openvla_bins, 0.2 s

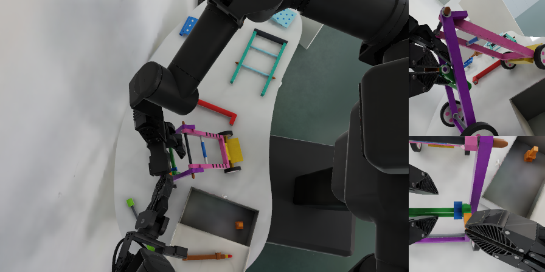R -98 62 836, 18 45 88, -97 23 8, 34. L -108 123 780, 22 -80 55, -65 30 70, 8. Camera 963, 0 -24 -97

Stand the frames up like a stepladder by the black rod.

128 129 131 129 127 128 81 128 128 128 128 128 128 0
